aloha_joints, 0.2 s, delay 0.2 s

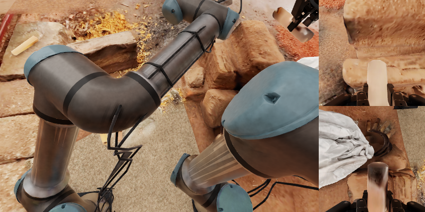R joints 49 -82 60 -68 -90 -38, 482 -496 551, 0 0 -100, 6 100 0, 33. L joints 46 -49 49 -113 -109 -133, 648 -319 382, 4 -49 -87, -99 7 -8, 34. Camera 83 2 841, 45 -9 -89, -10 -99 5
[0.800, -0.855, 0.849, -1.965, -1.900, -2.317, 0.39, 0.851, -1.424, 1.043, -1.190, -1.572, -0.662, 0.37]

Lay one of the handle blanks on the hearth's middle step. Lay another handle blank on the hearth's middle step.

[0.749, -0.716, 0.593, -1.866, -1.878, -2.367, 0.00, 0.851, -1.424, 1.043, -1.190, -1.572, -0.662, 0.01]
